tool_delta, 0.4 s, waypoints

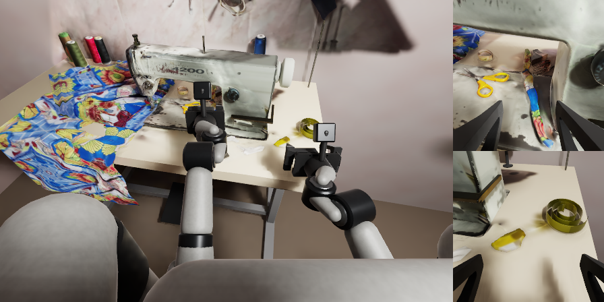R 213 432 431, 0 27 96, 100 0 0, 89. L -55 391 553, 1 19 98, 100 -3 -1, 49. Base. Camera 494, 0 72 70, 100 0 0

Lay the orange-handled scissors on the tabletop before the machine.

R500500500500500500499 L454430551521476495499 B500500500
